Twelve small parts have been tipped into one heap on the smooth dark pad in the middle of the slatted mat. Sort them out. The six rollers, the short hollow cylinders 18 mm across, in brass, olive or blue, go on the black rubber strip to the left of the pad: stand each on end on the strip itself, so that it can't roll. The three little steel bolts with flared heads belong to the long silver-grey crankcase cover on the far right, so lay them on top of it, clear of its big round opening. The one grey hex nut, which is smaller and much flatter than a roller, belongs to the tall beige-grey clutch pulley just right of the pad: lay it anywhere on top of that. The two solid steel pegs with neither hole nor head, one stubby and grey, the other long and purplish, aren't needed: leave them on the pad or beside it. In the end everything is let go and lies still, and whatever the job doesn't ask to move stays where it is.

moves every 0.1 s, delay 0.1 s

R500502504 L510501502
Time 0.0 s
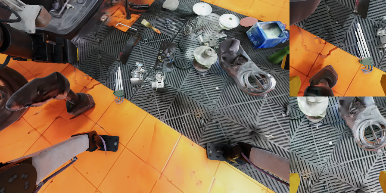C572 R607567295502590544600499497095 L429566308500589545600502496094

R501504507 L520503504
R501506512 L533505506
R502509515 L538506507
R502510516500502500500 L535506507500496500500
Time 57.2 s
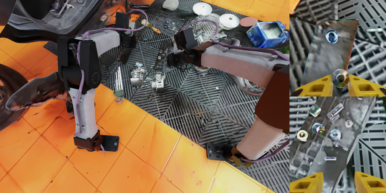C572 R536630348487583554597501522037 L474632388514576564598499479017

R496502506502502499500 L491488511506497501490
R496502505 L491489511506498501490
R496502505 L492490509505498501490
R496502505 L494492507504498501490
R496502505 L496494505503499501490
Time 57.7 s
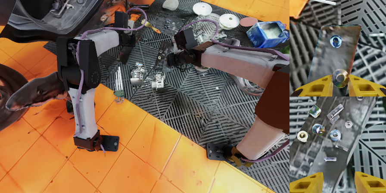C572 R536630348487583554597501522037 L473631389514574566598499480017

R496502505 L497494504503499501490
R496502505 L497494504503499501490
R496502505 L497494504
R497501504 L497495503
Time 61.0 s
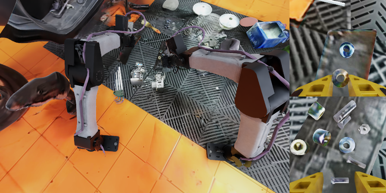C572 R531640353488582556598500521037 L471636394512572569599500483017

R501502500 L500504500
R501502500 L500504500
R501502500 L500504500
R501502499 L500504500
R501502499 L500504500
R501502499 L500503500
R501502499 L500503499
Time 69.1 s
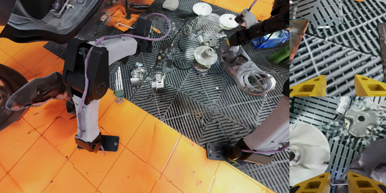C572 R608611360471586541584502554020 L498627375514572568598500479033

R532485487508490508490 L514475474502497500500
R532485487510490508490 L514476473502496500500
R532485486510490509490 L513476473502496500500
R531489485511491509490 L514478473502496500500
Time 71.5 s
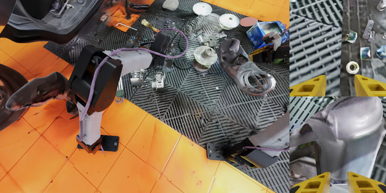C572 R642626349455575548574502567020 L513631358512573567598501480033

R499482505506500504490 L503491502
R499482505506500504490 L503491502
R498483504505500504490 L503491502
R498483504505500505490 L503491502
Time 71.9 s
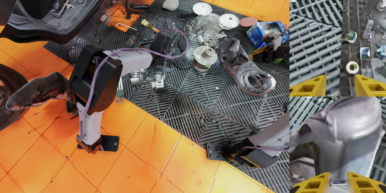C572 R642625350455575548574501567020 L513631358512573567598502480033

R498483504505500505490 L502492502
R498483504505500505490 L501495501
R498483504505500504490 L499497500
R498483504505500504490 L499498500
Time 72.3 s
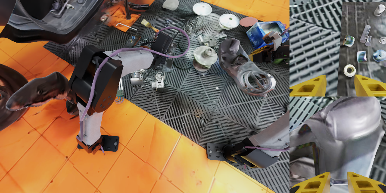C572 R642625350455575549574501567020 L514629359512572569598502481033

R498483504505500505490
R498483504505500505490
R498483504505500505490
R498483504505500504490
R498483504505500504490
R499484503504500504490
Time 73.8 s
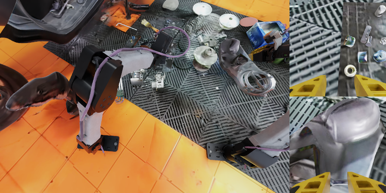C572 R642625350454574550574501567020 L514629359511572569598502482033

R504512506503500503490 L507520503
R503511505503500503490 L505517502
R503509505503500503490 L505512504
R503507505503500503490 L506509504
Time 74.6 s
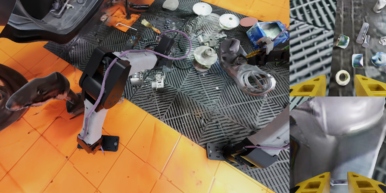C572 R644635352454574550574501567020 L517635361511572568598502482033

R500503502503500503490 L503511504
R500503502502499504490 L503509504
R500503502502499504490 L502508503
R500503501501500503490 L502507503
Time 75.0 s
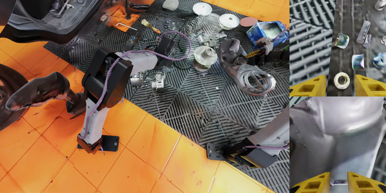C572 R644635353454573551574500567020 L518636361511572568598502482033

R500503500 L502507502
R500503499 L501507502
R499503499 L501507502
R499503498 L501507502
R499503498 L501507502
R499503498 L501507501
R499503498 L501507501
R499503498 L501507501
R499503498 L501507501
R499503498 L501507501
R499503498 L501507501
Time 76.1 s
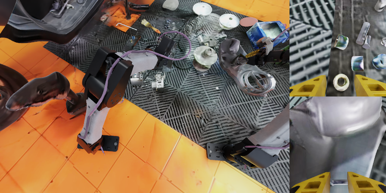C572 R644635353454572552574499567019 L518637362511572569598502482033

R499503498 L500506501
R499503498 L500504501
R499503498
R499503498
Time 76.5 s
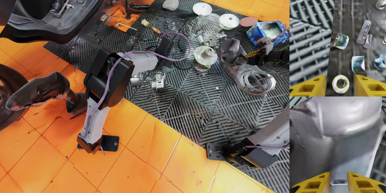C572 R644635353454572552574499567019 L518638362511572569598502482033

R499503498
R499503498
R499503498
R499503498
R499503499
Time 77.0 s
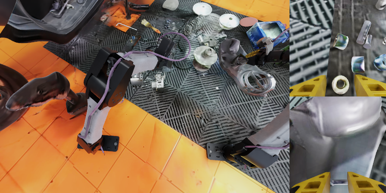C572 R644635353453571552574499567020 L518638362511572569598502482033

R499502499
R500502499
R500502499
R500502499
R500502499 L500501499500500500467
R500502499 L500501499500500500467
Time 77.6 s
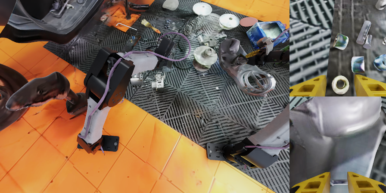C572 R644635353453571553574500567020 L518638362511572569598502482025

R500503499 L500501499499500500484
R500502499 L500501499499500500484
R500502499 L500501499499500500484
R500502499
R500503499
R500503499
R500502499
R500502499
R500502499
R500502499
R500503499
R500502499
R500502499
R500502499
R500502499
R500502499
R500502499
R500502499
R500502499
R500502499
R500502499
R500502499
R500502499
R500502499
R500502500
R499502500
R500502499
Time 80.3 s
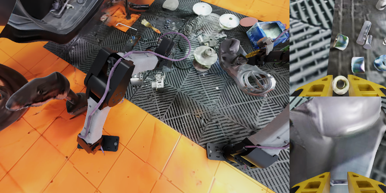C572 R644635353453571553574500567020 L518638362511572569598502482017

R500502499
R500502499499500500514 L500495500501500499490
R500502499499500500511 L500490501
R500502499499500500510 L501481502503500498490
L502471503505500496490
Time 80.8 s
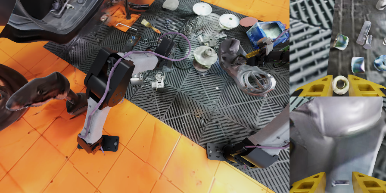C572 R644635353452570552574501567031 L518638362511572569598502482017

R502491501502500498500 L501461504506500495490
R502481502504500496500 L500450506508500494490
R501467504506500495500 L495448510508500494490
R500452506508499493500 L490450513508500495490
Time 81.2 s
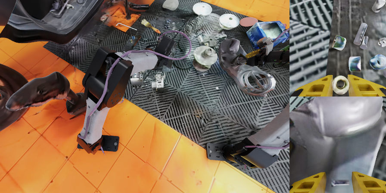C572 R644635353452570552574501567030 L519635362513572569598500481017

R499443508509499492500 L485458514507500496490
R489434513510497493500 L479467516506499498490
R480427519512495494500 L477472515505500499490
R480431519512495495500 L484474511505500499490
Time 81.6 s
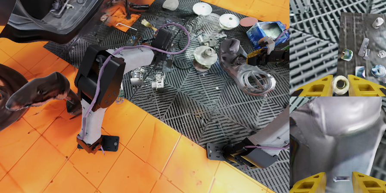C572 R644633353453572551574500567030 L515629365514570570598498482017

R473432520511495496500 L485473510505500499490
R467437519510494497493 L484472510505501499490
R462438520510493498493 L481472511506501499490
R456439522510492498500 L477471513506500499490
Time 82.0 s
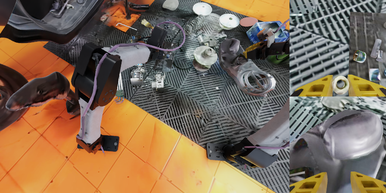C572 R636626357451572550571499571026 L510629367514572568598499482017

R467445517510494498500 L482472511506500498490
R466450515509495499500 L484472511506500498490
R464455513508495500500 L484472510506501499490
R458453516508494500500 L480473511505501499490
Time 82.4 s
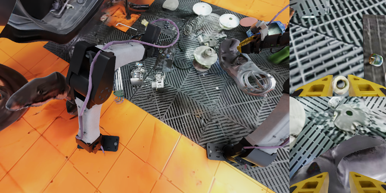C572 R625621362448571547566499575024 L505629369513572568598499482017

R466452515509494499500 L483473509506500499490
R463454515510494500500 L482473509506500499490
R461463512508494501500 L482473509506501499490
R456469510506493502500 L480472510506501499490
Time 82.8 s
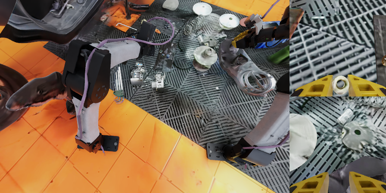C572 R615616365445571545562497579024 L499629371513573567598499482017

R464469509506494501500 L483472509506501499490
R461469509507493502500 L482473509506500499490
R460473509507493502500 L482473508506501499490
R455478509506493503500 L480473508505501500490
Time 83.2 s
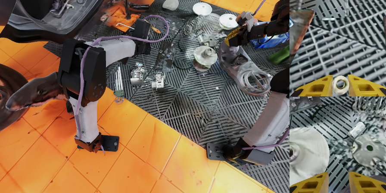C572 R604614366442570541557499582024 L494628373513573567598499482017

R463478508506494502500 L483474507506500500490
R460479508506494503500 L482473508506500500490
R459480508506494503500 L482472508506501499490
R454482508507493503500 L478472509506501499490
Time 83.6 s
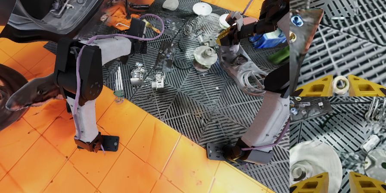C572 R592614367439570536552501585024 L489628374512574566598500482017

R463482508507494503500 L482473508506501499490
R461485506507493503500 L481473507507500500490
R460486505506494503500 L482474506506501500490
R454489504506493504500 L480474506506501500490
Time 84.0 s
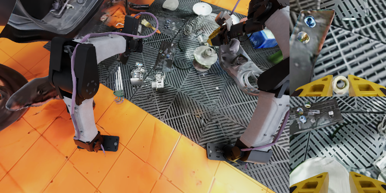C572 R581614367436570532547502588024 L483627375512575565598500483017

R463487504506494503500 L483473507507501499490
R460487503507493504500 L481473507507500500490
R460488503507493504500 L481474507507501500490
R455491501506493504500 L479474508507501500490
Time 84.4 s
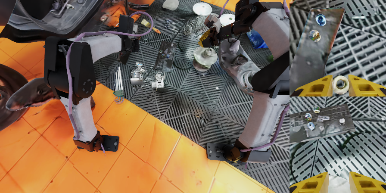C572 R570617367434570528541503591024 L478627376511576565598500483017

R463487502507494504500 L482474507506501499490
R461490501507494504500 L483477508506501499490
R461494501507494504500 L485480509506501500490
R458496500507494505500 L484482511507501500490
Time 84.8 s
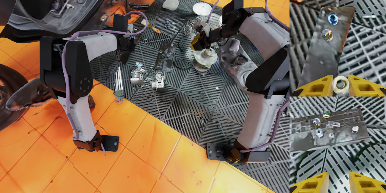C572 R560621365432570523536505593024 L472628377511576564598500483017

R465488503508494505500 L488482510507501500490
R469491506509495505500 L491487512507501500490
R475493510509497505500 L496491514507501500490
R477498511508497504500 L498493515507501500490
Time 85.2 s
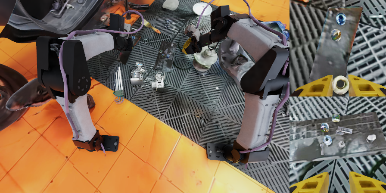C572 R551626363431570519532506595024 L469628378511576564598500482017

R478500510507497504500 L498496516507501500490
R478497508506497504500 L498496517507500500490
R481488509508497504500 L497493516507500500490
R484483510509498504500 L498489517508500499490
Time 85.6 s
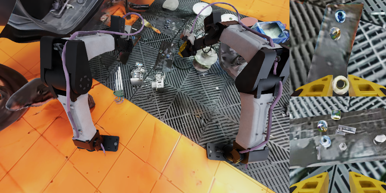C572 R547633364430570518531507595024 L469631378512577563598500482017

R486481512509498504500 L498488517508500499490
R487484512508498504500 L498489517508500499490
R486487511508498504500 L498490516508500500490
R485486511508498504500 L497491515507500500490
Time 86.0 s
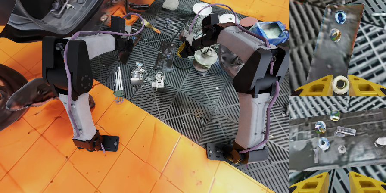C572 R546635365430569518531507595024 L469631379512576564598500482017

R485482511509498504500 L497491515507500500490
R486479510509498504500 L497490515507500500490
R487478510508498503500 L497488514507500500490
R489477509508498503500 L497487514507500500490
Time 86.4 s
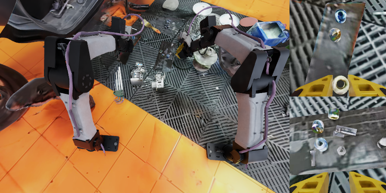C572 R545637365430569518531507595024 L469632380512576563598500481017

R489477509508498503500 L497487514508500500490
R490477507508498503500 L497487513507500499490
R490476507508498503500 L497488513507500500490
R490477507508498503500 L497489512507500500490
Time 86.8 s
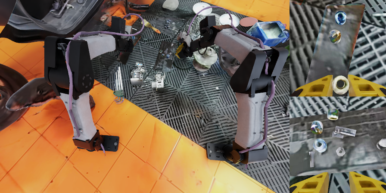C572 R545637366430569518531506595024 L469632380512576564598500481017

R490477507508498503500 L497489512507500500490
R490477507508498503500 L497489512507499500490
R490477507507498503500 L497489512506499500490
R490477507507498503500 L497489512506499500490
R491477507507498503500 L497489512506499500490
R492477507507498503500 L497489511506499500490
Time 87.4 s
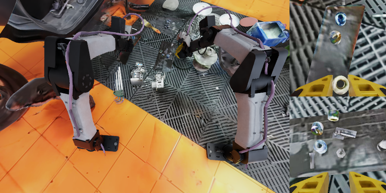C572 R544637366430569518531506595024 L470632380512576564598500481017

R493477507507499503500 L497490511506499500490
R493477507507499503500 L497490510506500500490
R493477507507499503500 L497491510506500500490
R493478506506498503500 L497491509505499500490
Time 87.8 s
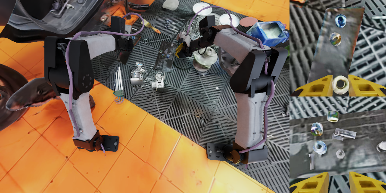C572 R544637366430569519531506595024 L470631381513575565598500481017

R493478505506498503500 L497492509505500500490
R493478505506498503500 L497492508505500500490
R493479505506498503500 L497492508505500500490
R493478505506498503500 L498492508505500500490
R493479505506498503500 L498493508504500500490
R493479505506498503500 L498493507504500500490
R493478505506498503500 L498493507504500500490
R493478505506498503500 L498493507504500500490
R488486507506498503500 L497500511504500500490
R484492508506498503500 L497505514504500500490
R481496509506498503500 L497509516504500500490
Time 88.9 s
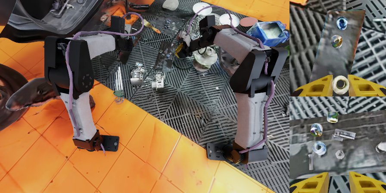C572 R544637366430568519531505595024 L469631382512574566598500481017

R483496509506499502500 L498507512503500500490
R485495509506499502500 L498503511504500500490
R488491510506499502500 L498498512504500500490
R488493509506499502500 L497496513505500500490
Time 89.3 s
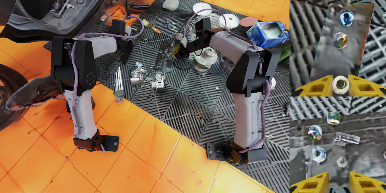C572 R540640367429568519530505595024 L468636384512575565598500482017

R488495508505499502500 L497498512504500500490
R487497507505499502500 L498500509504500500490
R487498507504499502500 L499500508503500500490
R486499506504499501500 L499501507
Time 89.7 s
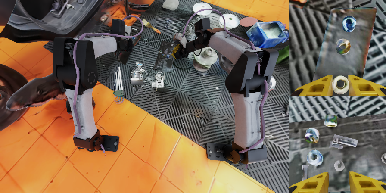C572 R540640368429567520531504595024 L468637386512574567598500482017

R486501505504498501500 L499502506
R486501504503498501500 L499502505
R486502503503498501500 L499501504
R487502502503498501500 L499501504
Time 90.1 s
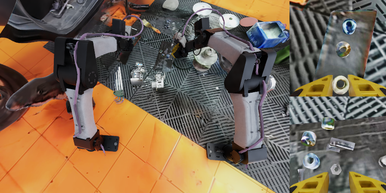C572 R539640369429567521531503595024 L468637387512573567598500482017

R488502500 L499502504
R488502500 L499502504
R489502500 L498502503
R489502499 L498502503
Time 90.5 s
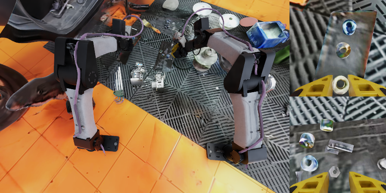C572 R539640370429567522531502595024 L468637387512573567598500482017

R489502499 L499502503
R489502499 L499502503
R489501499 L498501503
R489502499 L498502503
R491502499 L499502503
R492502498 L498501503
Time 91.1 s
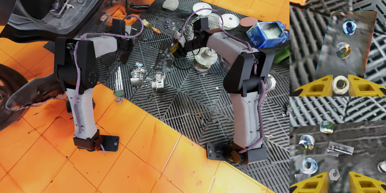C572 R538640370428566522531501595024 L468637387512573567598500482017

R493502498 L498501503
R493501498 L499502503
R493501498 L499502503
R493501498 L498501503
R493502498 L498502503
R493501498 L499502503
R493502498 L499501503
R493501498 L498501503
R493502498 L498502503
R493502498 L499502503
R493502498 L499501503
R493501498 L499501503
R493501498 L498502503
R493501498 L499501503
R493502498 L499502503
R494502498 L498502503
R495501498 L498502503
R495501498 L499501503
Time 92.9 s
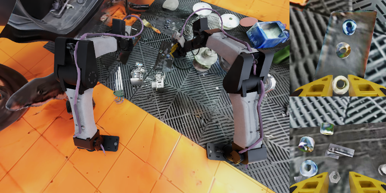C572 R537640370428566522530500595024 L468637387512573567598500482017

R496501497 L498502503
R496501497 L499502503
R496501497 L498501503
R496500497 L499502503
R496501497499499500477 L498501503
R496501497499499500476 L498502503
R497501497499500500488 L498501503
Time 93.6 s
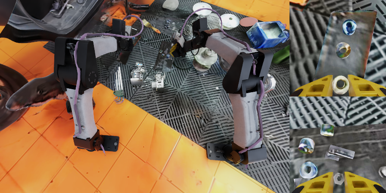C572 R537640370428566523530500595012 L468637387512573567598500482017

R498500497499500500488 L499502503
R498500497499500500488 L498502503
R498500497 L498502503
R498500497 L498501503
R498500497 L498502503
R498500497 L498502503
R498500497 L498502503
R498500497 L499501503
R498500497 L498501503
R498500497 L498502502
R498501497 L498502502
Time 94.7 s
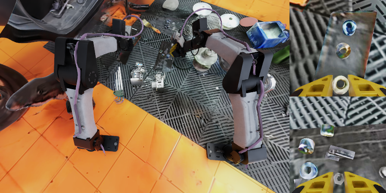C572 R536640370428566523530500595012 L468637387512573568598500482017

R498501497 L498502502
R498500497 L498502502
R498500497 L498502502
R498500497 L498502502
R498501497 L498502502
R498500497 L498502502
R498500497 L498502501
R498500497 L499502501
R498500497
R498501497
